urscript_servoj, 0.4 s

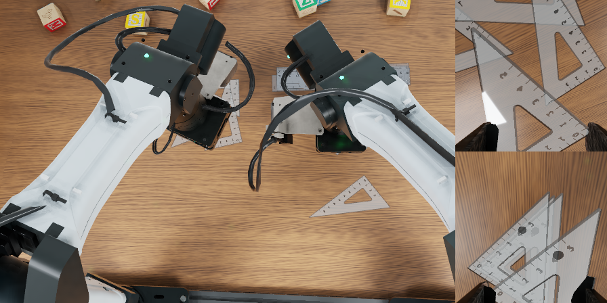R joints 33 108 70 -49 2 -59, 291 -70 42, 5 -2 -100, 100 3 5, 54. L joints -21 99 67 -58 1 3, 282 135 79, -1 -3 -100, -41 -91 3, 54. Camera 139 2 851, 13 11 -99, 3 -99 -11
servoj([0.5781, 1.8929, 1.2176, -0.8623, 0.0419, -1.0320]) # right
rq_move(124) # right
servoj([-0.3741, 1.7251, 1.1748, -1.0053, 0.0251, 0.0512]) # left
rq_move(124) # left

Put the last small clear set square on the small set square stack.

servoj([0.5846, 1.9009, 1.1886, -0.8567, 0.0435, -1.0173]) # right
rq_move(92) # right
rq_move(134) # left
